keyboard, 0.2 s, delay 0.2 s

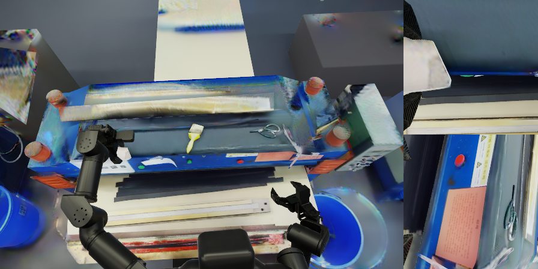R 371 1140 321, -24 57 78, 95 -1 31, 95. L -422 1097 461, 7 100 0, 4 0 -100, 72. Camera 1450, -1 89 46, 100 1 0

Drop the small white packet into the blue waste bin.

L> f2 s1 x20
